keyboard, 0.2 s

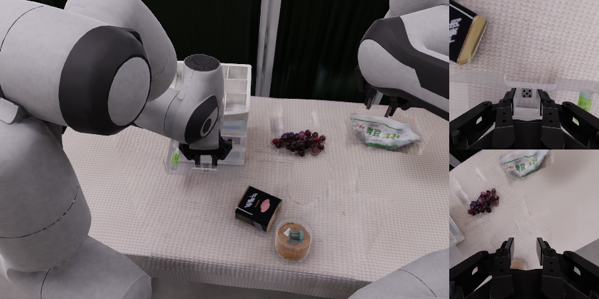R 316 553 562, 10 99 14, 81 0 -59, 32. L -45 816 613, -1 100 0, -100 -1 -1, 29. Camera 910, 0 78 63, 100 0 0

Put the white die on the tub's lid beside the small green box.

L> x29
